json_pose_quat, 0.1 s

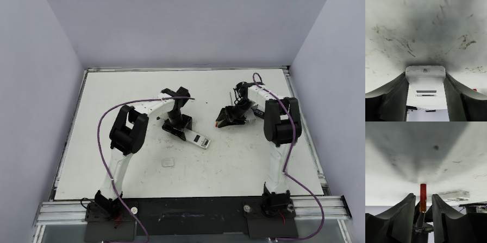R 385 -156 27, -8 40 -91, -98 -18 1, 24. L 339 9 15, -7 -13 -99, 87 -50 0, 54. Camera -170 19 950, 52 0 -85, -2 -100 -2
{"right": {"position": [0.385, -0.156, 0.027], "rotation": [0.128, -0.750, 0.628, 0.163], "gripper": 0.024}, "left": {"position": [0.339, 0.009, 0.015], "rotation": [0.038, 0.864, 0.498, -0.064], "gripper": 0.054}}

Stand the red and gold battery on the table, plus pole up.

{"right": {"position": [0.386, -0.157, 0.035], "rotation": [0.128, -0.750, 0.628, 0.161]}, "left": {"position": [0.340, 0.006, 0.013], "rotation": [0.041, 0.860, 0.504, -0.066], "gripper": 0.035}}
